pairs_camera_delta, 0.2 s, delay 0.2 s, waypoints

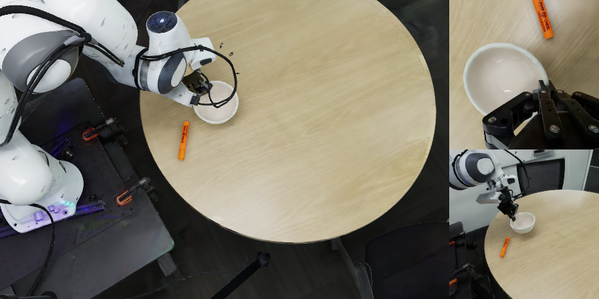R -79 -164 1328, 17 35 92, -86 -41 32, 7. Camera 1316, 0 -29 -96

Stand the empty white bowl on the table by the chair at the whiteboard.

position x=-15 y=-75 z=+23 rotation rx=-1.4 ry=-0.2 rz=+0.4 grip=-6
